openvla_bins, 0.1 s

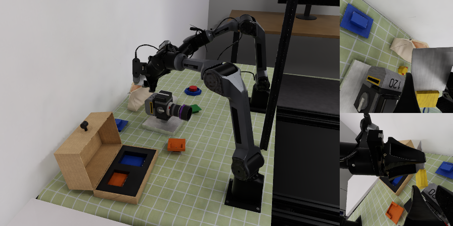R -42 -167 1281, -61 64 -46, -45 20 87, 27. L -103 -135 1238, -44 23 87, -4 -97 24, 46. Camera 745, 0 -86 -52

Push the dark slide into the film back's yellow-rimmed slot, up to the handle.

128 128 128 128 128 128 71 128 128 128 128 128 128 0
